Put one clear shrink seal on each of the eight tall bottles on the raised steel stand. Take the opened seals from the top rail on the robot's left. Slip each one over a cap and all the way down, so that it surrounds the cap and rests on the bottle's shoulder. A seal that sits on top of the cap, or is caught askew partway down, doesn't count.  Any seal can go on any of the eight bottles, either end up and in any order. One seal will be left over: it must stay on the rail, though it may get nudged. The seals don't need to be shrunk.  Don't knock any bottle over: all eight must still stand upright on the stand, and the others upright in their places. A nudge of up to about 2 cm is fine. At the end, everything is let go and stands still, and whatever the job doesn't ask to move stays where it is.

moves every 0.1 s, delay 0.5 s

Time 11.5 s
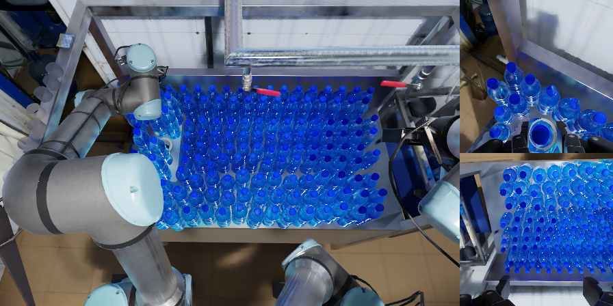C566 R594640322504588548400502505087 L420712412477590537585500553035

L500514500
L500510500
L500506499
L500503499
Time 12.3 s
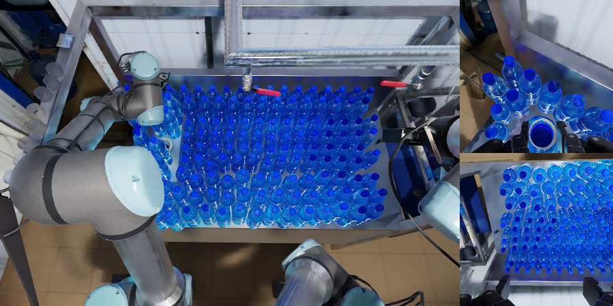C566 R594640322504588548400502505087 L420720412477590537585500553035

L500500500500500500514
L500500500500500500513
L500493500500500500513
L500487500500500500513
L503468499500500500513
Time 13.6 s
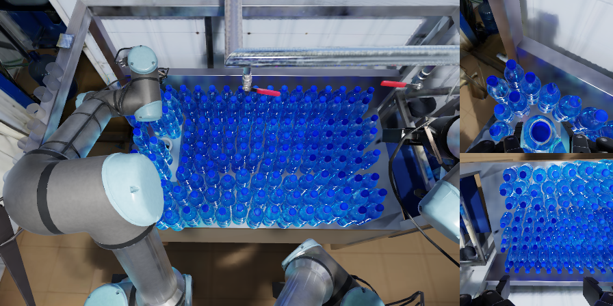C566 R594640322504588548400502505087 L421711410477590537585500553048

L469392464500520500500
L459395464501522500500
L452398464501523500500
L442405463501523500500
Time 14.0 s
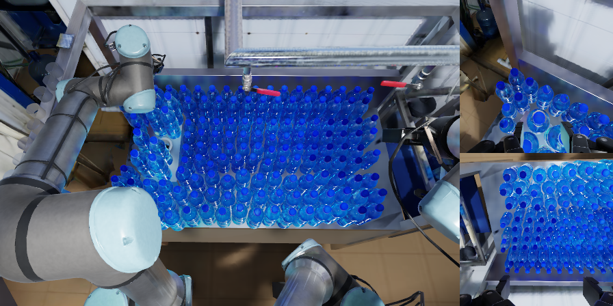C566 R594640322504588548400502505087 L423687403479590538588500548048

L435411462501524500500
L426426462501523500500
L420440461501523500500
L424465465501519500500
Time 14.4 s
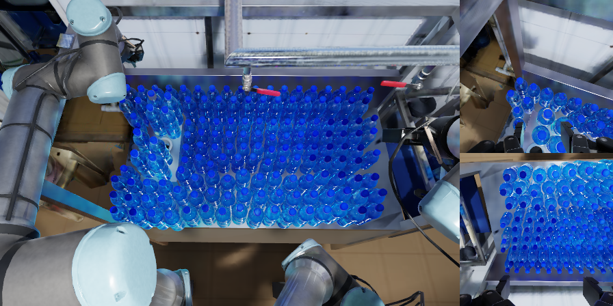C566 R594640322504588548400502505087 L416662395485590541594500533048

L430486469501515500500
L448501477501510500500
L464510484501506500500
L479511490
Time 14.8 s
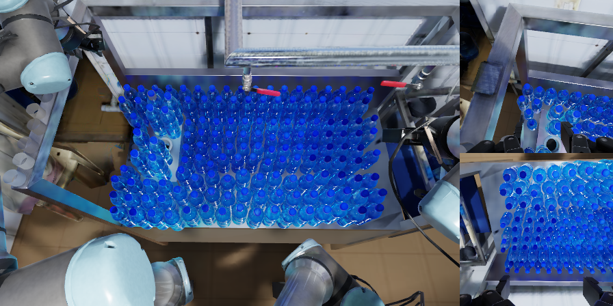C566 R594640322504588548400502505087 L401641386494590543599500514048

L489508494
L495504497
L498502499
hold
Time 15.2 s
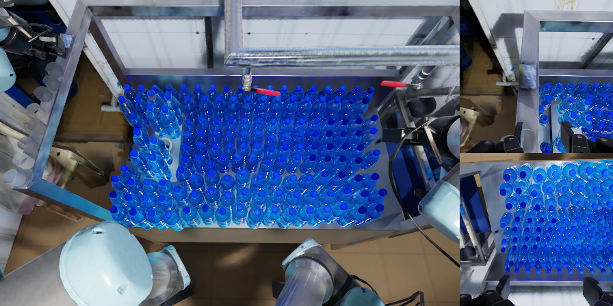C566 R594640322504588548400502505087 L384636379500590544600500500048

hold
hold
L501498500
L501498500
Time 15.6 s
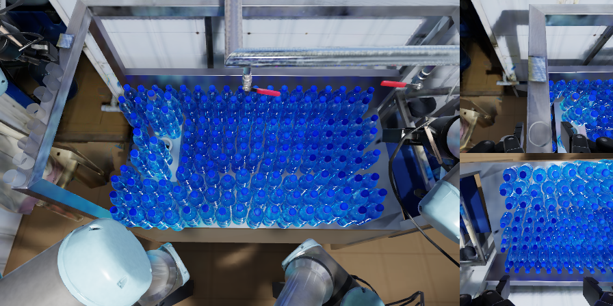C566 R594640322504588548400502505087 L380638377501590544600500498048

L501498500
L501498500
hold
hold
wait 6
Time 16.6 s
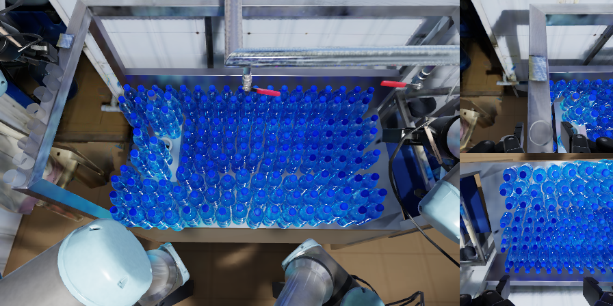C566 R594640322504588548400502505087 L380638377501590544600500498048

L500506500
L500511501
L500518501
L500524500
L500525500
L500524500
L500517500499500500460
L500511500499500500460
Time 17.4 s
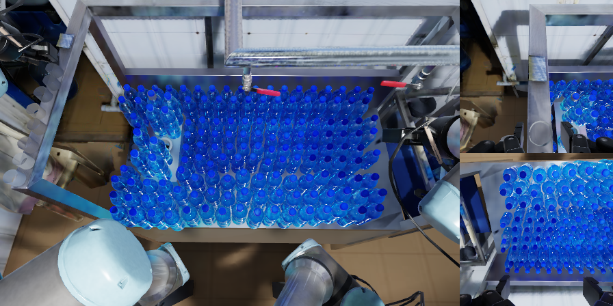C566 R594640322504588548400502505087 L380639377501590545600500498048

L500506500499500500460
L500504500
L500503500500500500463
L500503500500500500467
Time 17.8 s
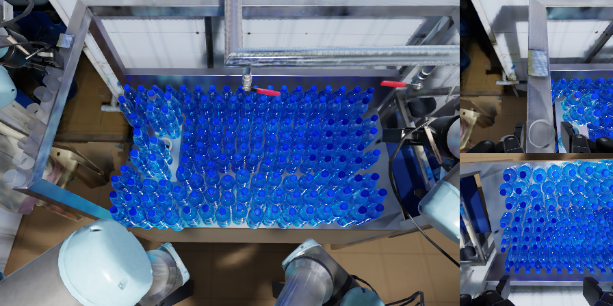C566 R594640322504588548400502505087 L380644377501590544600500498048

L500503500500500500467
L500503499500500500467
L500503499
L500503499
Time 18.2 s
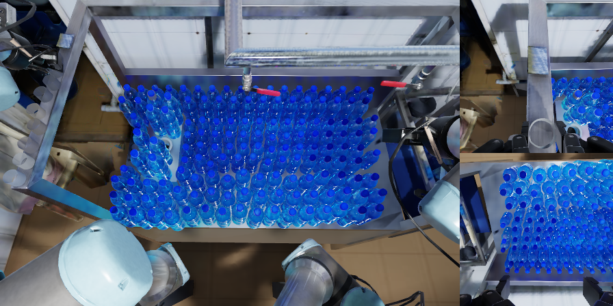C566 R594640322504588548400502505087 L380645377500590544600500498034

L500503499
L500503499
L500503499
L500503499
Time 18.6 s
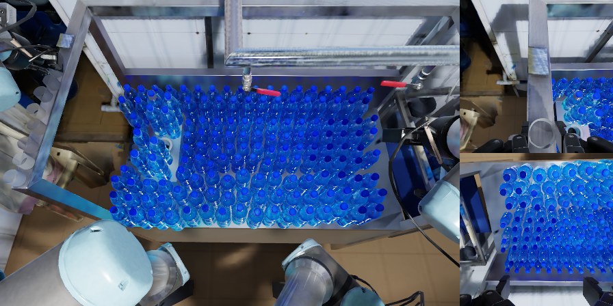C566 R594640322504588548400502505087 L380645377500589545600501498034

L500503499
L500497499
L500491499
L504478500
L507465502
L524462508
L540463514
L559482521500497500490
L574499526500495500490
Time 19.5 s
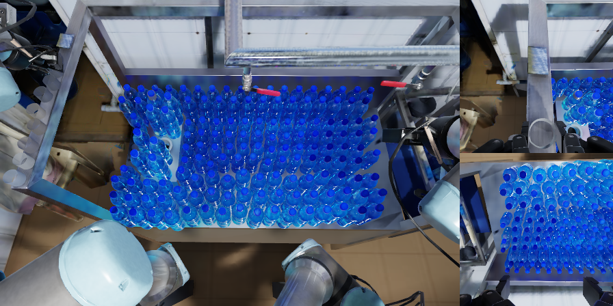C566 R594640322504588548400502505087 L380645377500590544600501498034

L580523529500493500490
L581541531500491500490
L577559531500490500490
L572571530500490500490
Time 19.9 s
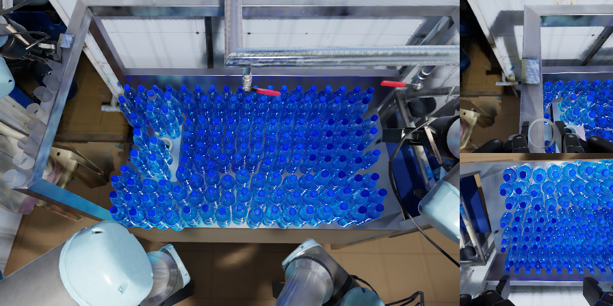C566 R594640322504588548400502505087 L384637379500590544600501498034

L565580530501491500490
L560585529501492500490
L555590530501495500490
L551593530500497499490
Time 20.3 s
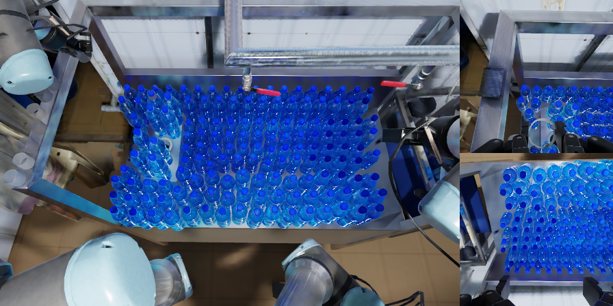C566 R594640322504588548400502505087 L402641385498590544600501504034

L546595531500501499490
L542596532500504500490
L536595532500508500490
L532593531500511500490
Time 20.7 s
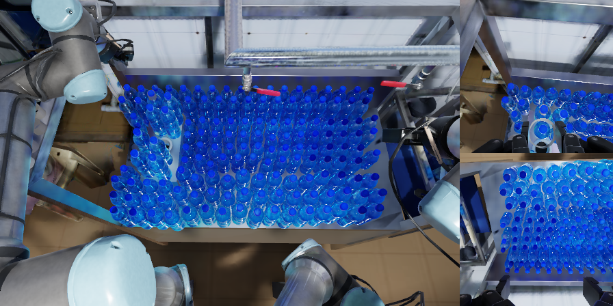C566 R594640322504588548400502505087 L419659393494590544599501511034

L524583526500512500490
L518574521500511500490
L512557514500509500490
L507543508500506500490
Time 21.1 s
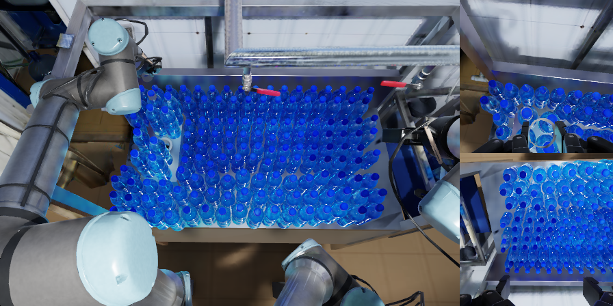C566 R594640322504588548400502505087 L430681401495590544599500512034

L504528504500504500490
L502517502
L501509501
L501504501
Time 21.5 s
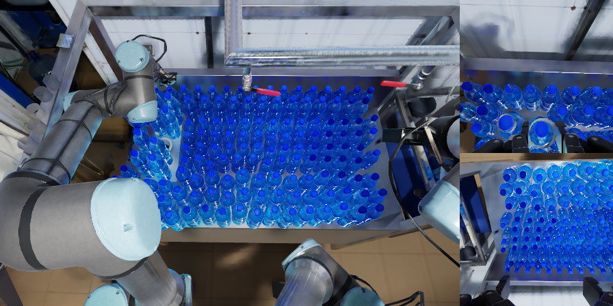C566 R594640322504588548400502505087 L436702407498590544600501503034

hold
hold
hold
hold
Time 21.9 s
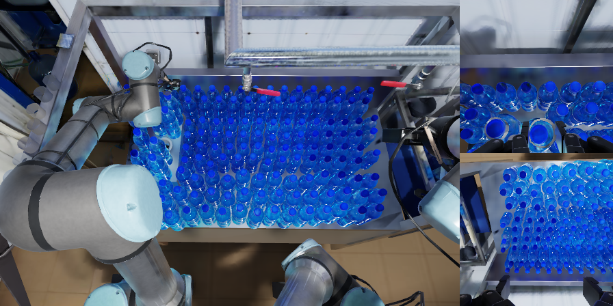C566 R594640322504588548400502505087 L437710409500590544600501499034

hold
L498501499
L497503498
L496506498
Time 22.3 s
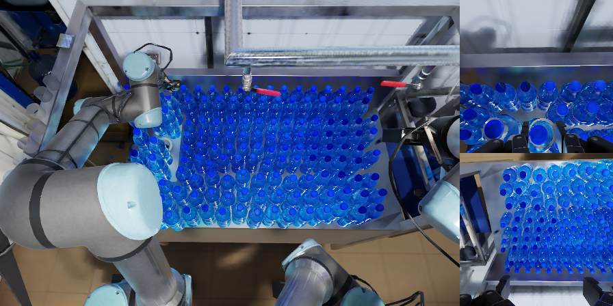C566 R594640322504588548400502505087 L438711409500590544600501498034

L496509498
L497512499
L498515500
L499518500
L499521500
L499520500
L499519500
L499514499
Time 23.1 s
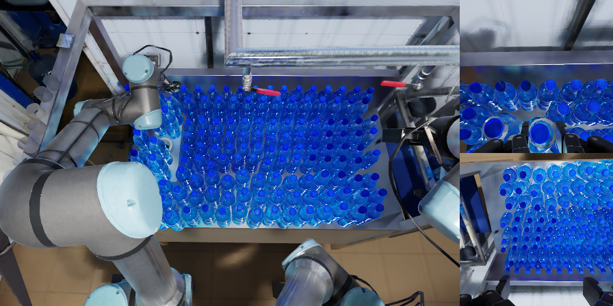C566 R594640322504588548400502505087 L437713409500590544600501498034

L499510499
L499506499
L499503500
L499502500
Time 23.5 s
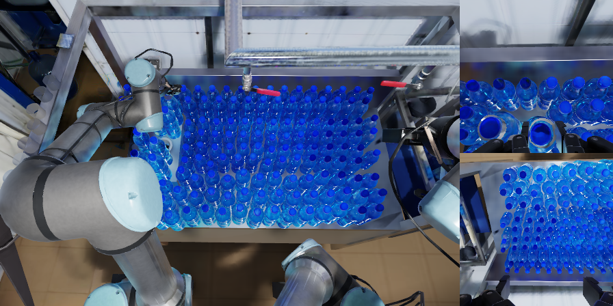C566 R594640322504588548400502505087 L437717409500590544600501498034

hold
hold
hold
hold
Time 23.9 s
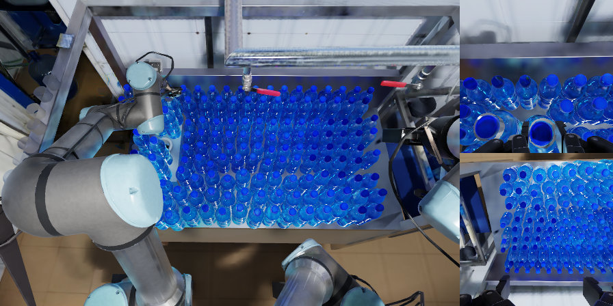C566 R594640322504588548400502505087 L437720409500590544600501498034

L499500500500499500514
L499500500500499500514
L499494500500499500514
L499488500500500500514
L500471498500499500514
L499454498
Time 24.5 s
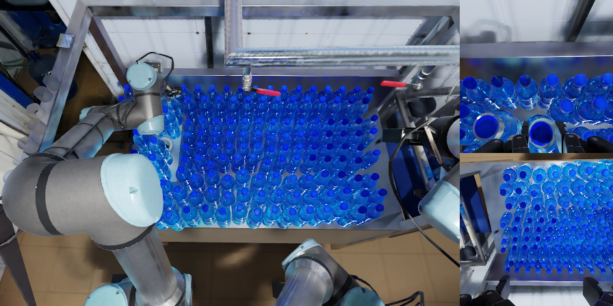C566 R594640322504588548400502505087 L437720409500590544600501498034

L496435488501494500500
L492421479501489500500
L485411469501488500500
L480405463501488500500
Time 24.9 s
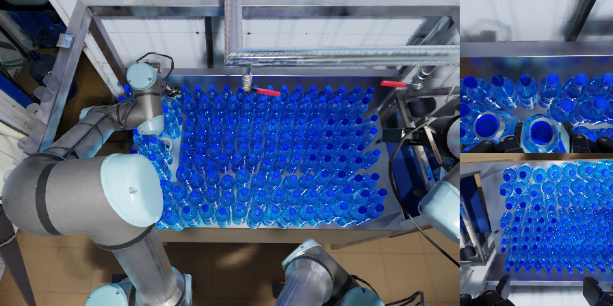C566 R594640322504588548400502505087 L437720408500590543600500499048

L474403460500491500500
L469402459500495500500
L464403459
L460403460500501500500
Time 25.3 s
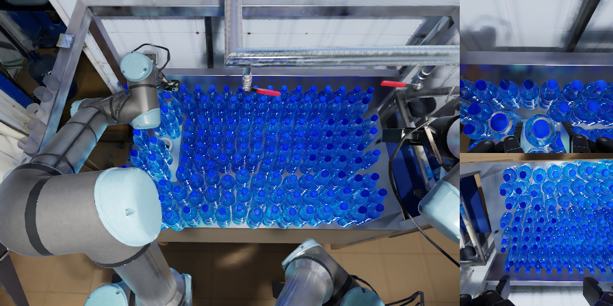C566 R594640322504588548400502505087 L436707406499590544600500503048

L456405460500504500500
L452407461501506500500
L447411461501508500500
L443413460501509500500
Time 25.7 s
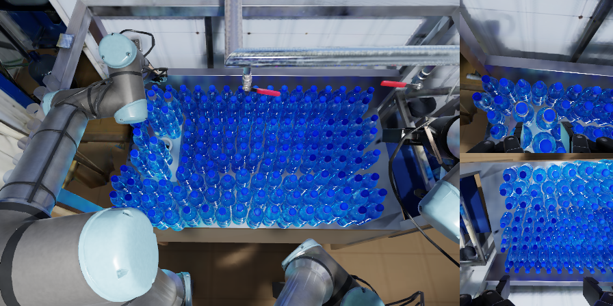C566 R594640322504588548400502505087 L430684397495590543599500511048

L436420459501509500500
L431426458500509500500
L425441458500507500500
L422454458500506500500
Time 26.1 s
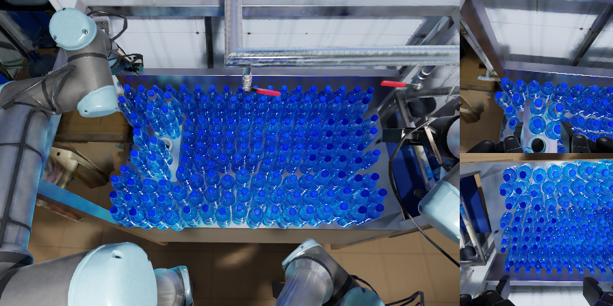C566 R594640322504588548400502505087 L419662388496590543600500508048

L429475463500503500500
L436492467
L453504476501499500500
L468511483
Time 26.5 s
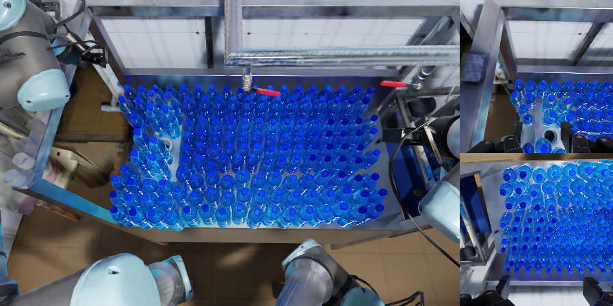C566 R594640322504588548400502505087 L404643379500590544600500501048

L481511489
L490507494
L495504497
L498501498
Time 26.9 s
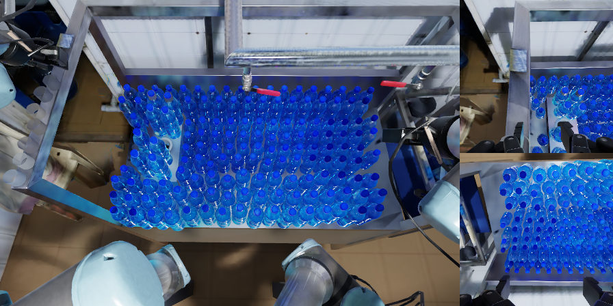C566 R594640322504588548400502505087 L387635370501590544600500498048

hold
hold
hold
hold
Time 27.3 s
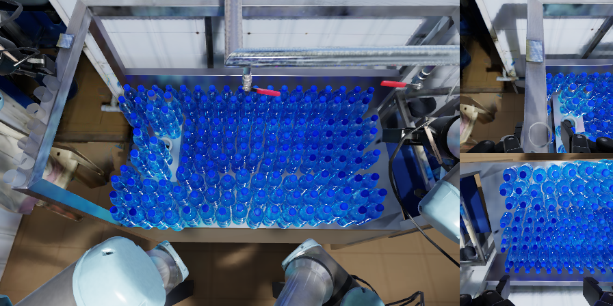C566 R594640322504588548400502505087 L381638367501590544600500499048

L501504500
L501509500
L501516500
L501522500
L501523500
L501522500
L501516500500500500460
L501510501500500500460
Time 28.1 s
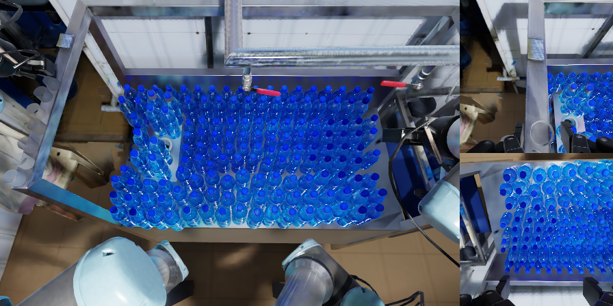C566 R594640322504588548400502505087 L380639367501590544600500499048

L501505501500500500460
L500502501
L500501500500500500463
L500501500500500500466
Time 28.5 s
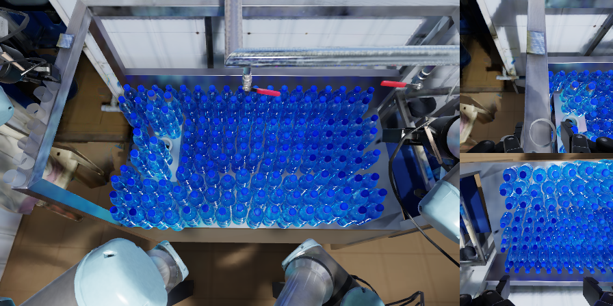C566 R594640322504588548400502505087 L380644367501590544600500499048

L500501500500500500466
L500495500499500500466
L500488500
L505474502
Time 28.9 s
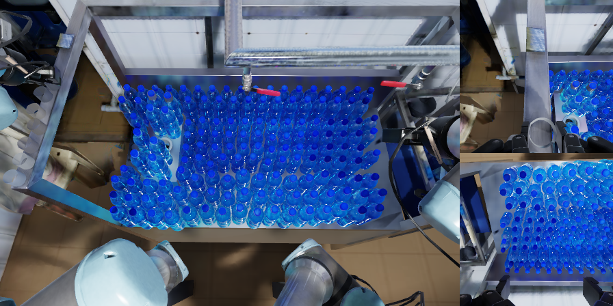C566 R594640322504588548400502505087 L380646367500590544600500499034

L509461504
L527462510500497500490
L543466515500495500490
L561489522500489500490
L574511527500485500490
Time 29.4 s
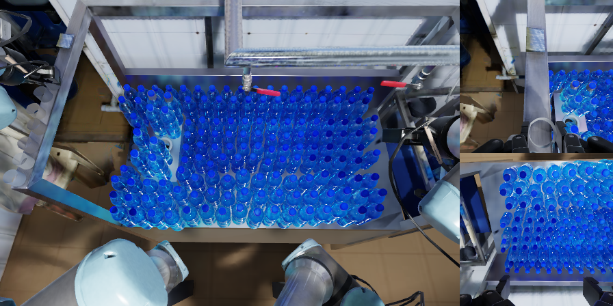C566 R594640322504588548400502505087 L380645367501590544600500499034

L576538531500481500490
L576560532500479500490
L569577532500478500490
L562588531500478500490
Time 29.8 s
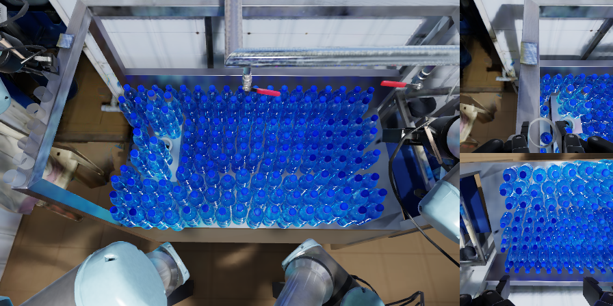C566 R594640322504588548400502505087 L386636368500590544600500501034

L553597530500478500490
L547602529500479500490
L538606529500480500490
L531609529500481500490
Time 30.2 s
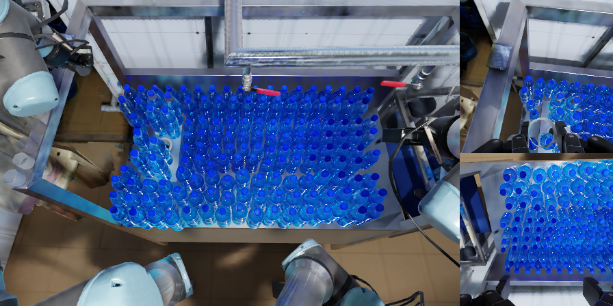C566 R594640322504588548400502505087 L403643376493590543599500515034

L521608529500484500490
L512607529500486501490
L503595526500491501490
L495585523500494501490
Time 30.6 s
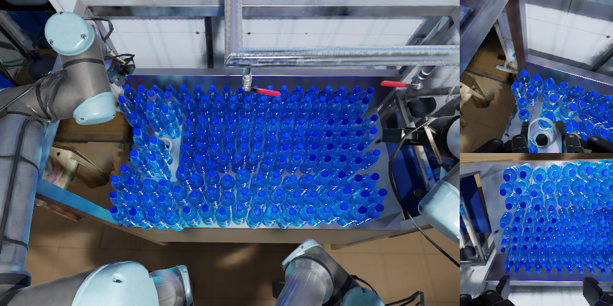C566 R594640322504588548400502505087 L416665383486590541595500533034

L494565517
L494550511
L496532506
L497520503
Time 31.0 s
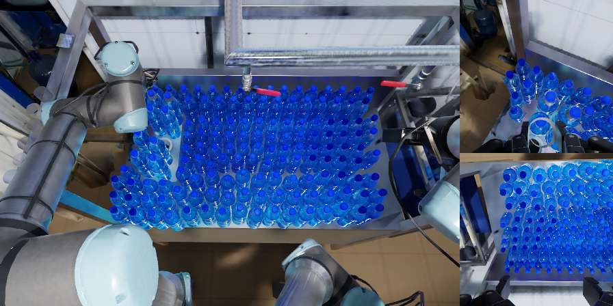C566 R594640322504588548400502505087 L422690391480590539589500546034

L498511502
L499506501
L499504500
L499503500
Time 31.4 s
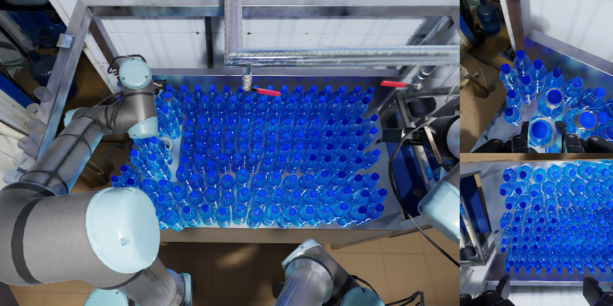C566 R594640322504588548400502505087 L421708395478590538587500549034

L500502500
hold
hold
L500505500
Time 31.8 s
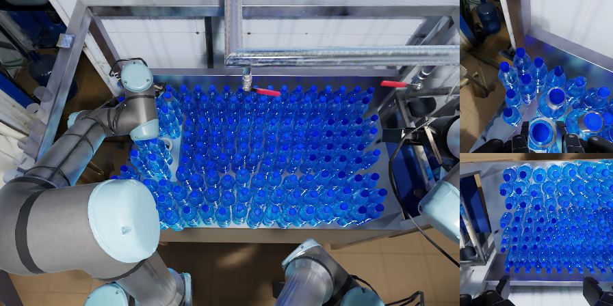C566 R594640322504588548400502505087 L420710396478590538587500549034

L500508501
L500510501
L500512500
L500514500
L501516500
L501519500
L501521500
L501521500
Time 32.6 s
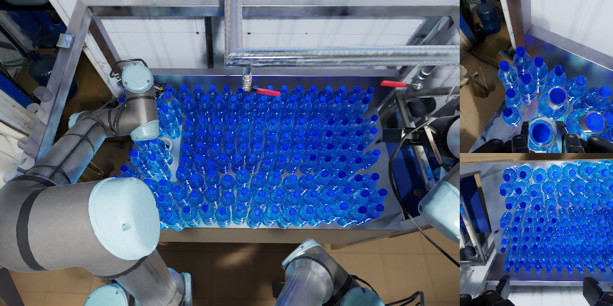C566 R594640322504588548400502505087 L420712396478590538587500549034

L500520500
L500515500
L500510500
L500506500
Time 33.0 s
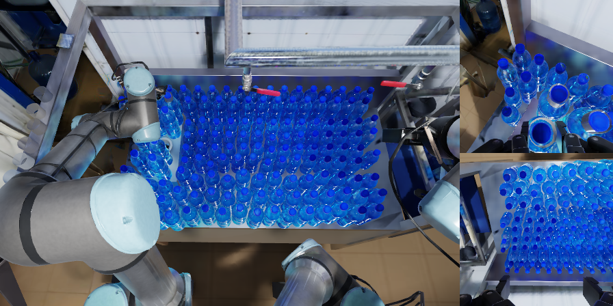C566 R594640322504588548400502505087 L420715396478590538587500549034

L500503500
hold
hold
hold
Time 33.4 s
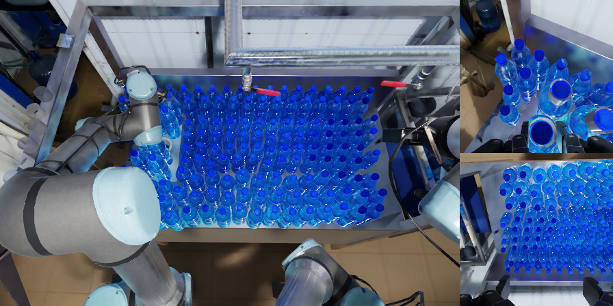C566 R594640322504588548400502505087 L420720396478590538587500549034

hold
hold
L500500500500501500514
L500500500500501499513
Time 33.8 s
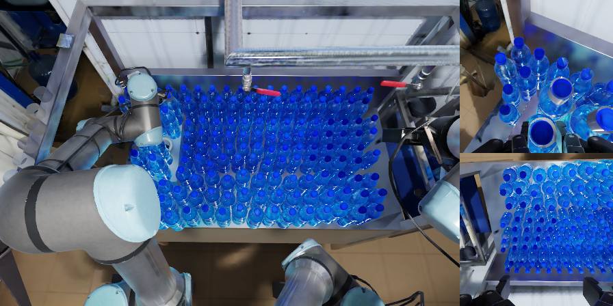C566 R594640322504588548400502505087 L420721396478590538587501549034

L500493500500500499513
L500486500500500499513
L502466497500500500513
L504447495
L506426486
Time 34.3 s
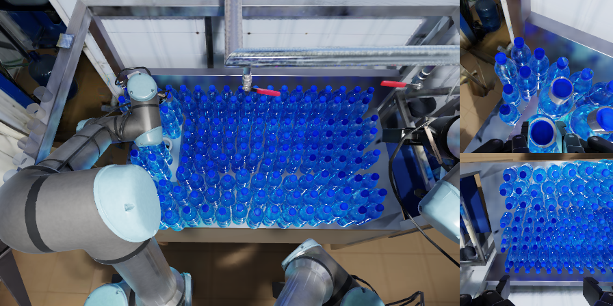C566 R594640322504588548400502505087 L420721396478590538587501549034

L508410477501502500500
L504399469501505500500
L499392464501508500500
L491390462501512500500
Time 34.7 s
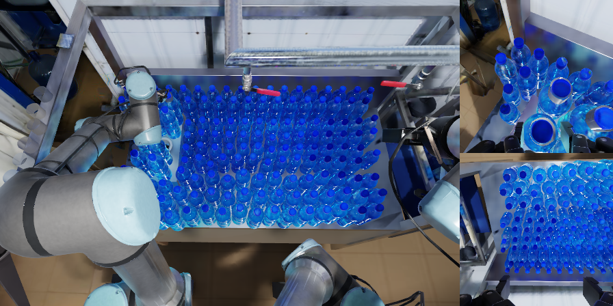C566 R594640322504588548400502505087 L420718395479590538587500549047

L484389462501514500500
L475390462500517500500
L469391462500518500500
L460394461500520500500
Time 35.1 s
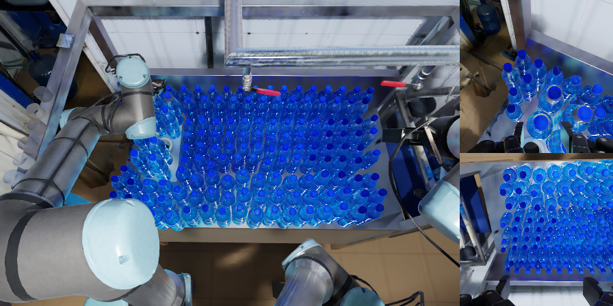C566 R594640322504588548400502505087 L422699391479590538588501547047

L453397460501521500500
L443405459501522500500
L435411458501522500500
L425429457501521500500
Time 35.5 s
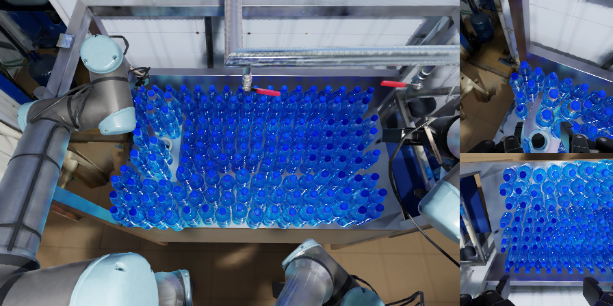C566 R594640322504588548400502505087 L418673382483590540593500537047

L418444456501520500500
L422470461501516500500
L429491466501513500500
L447505475501508500500
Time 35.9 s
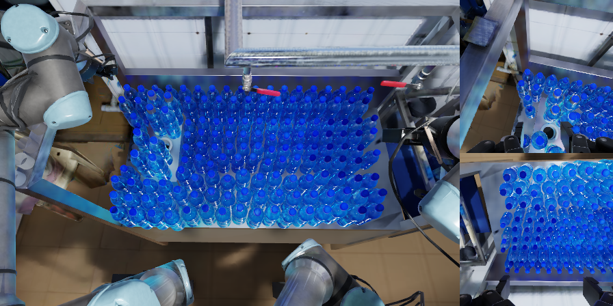C566 R594640322504588548400502505087 L407649373491590542598500521047

L463513483501505500500
L478512489
L488509494
L494504497
